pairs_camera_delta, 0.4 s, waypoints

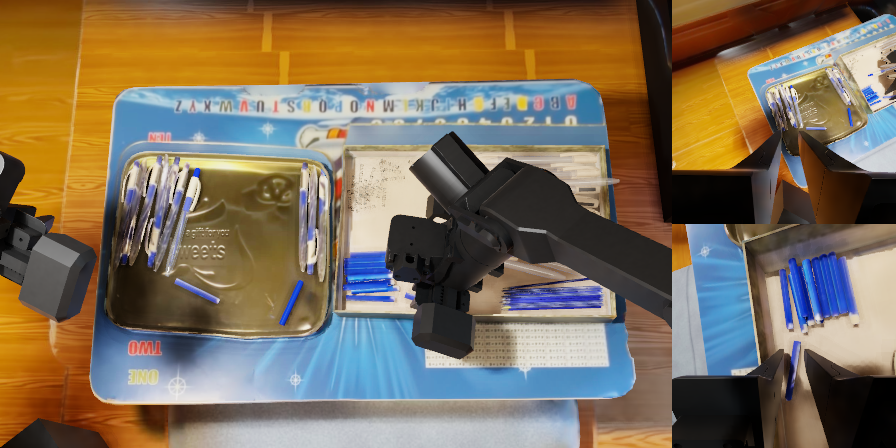R 96 81 915, -37 45 81, 15 -83 53, 18. L -262 -3 698, 25 -22 94, 90 42 -14, 15. Camera 913, 0 -31 -95

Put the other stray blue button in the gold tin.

R: position x=+0 y=+2 z=+2 grip=-18 | L: position x=+0 y=+0 z=+0 grip=+1
